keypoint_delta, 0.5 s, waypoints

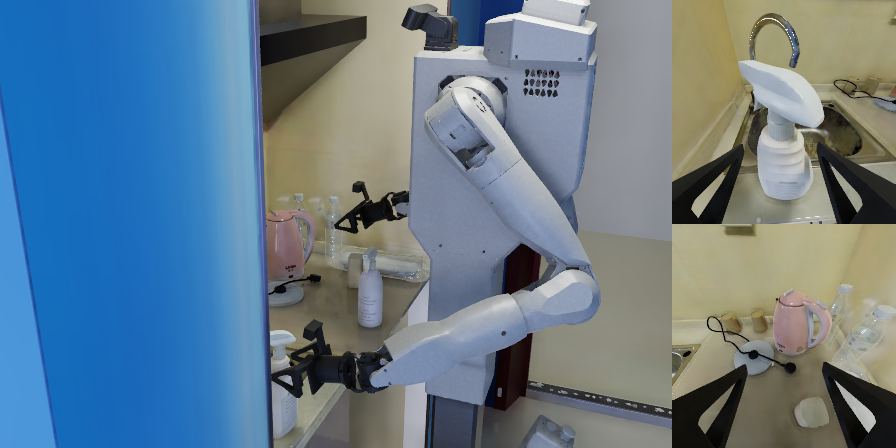R 25 748 2076, -85 38 37, 41 1 91, 89. L -108 822 1347, -88 21 43, 44 -1 90, 87. Camera 984, 0 34 94, 100 0 0

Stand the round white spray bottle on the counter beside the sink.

R501500501500499499500500499 L563488487501502503498502494
